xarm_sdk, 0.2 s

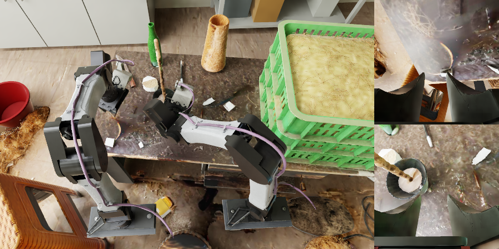R 374 34 103, 89 -19 -42, -30 -93 -21, 44. L 366 281 115, 29 6 -95, -42 -89 -18, 36. Camera -106 19 850, 48 -2 -88, -5 -100 0
right.set_servo_cartesian([373.8, 34.4, 102.9, -153.4, -62.0, -41.9])
right.set_gripper_position(430)
left.set_servo_cartesian([366.2, 281.3, 114.9, -169.1, -13.5, -28.0])
left.set_gripper_position(350)

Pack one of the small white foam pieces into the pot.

right.set_servo_cartesian([401.6, 19.3, 116.4, -145.3, -44.3, -54.5])
left.set_servo_cartesian([351.0, 266.6, 111.1, -171.9, -14.7, -6.8])
left.set_gripper_position(388)
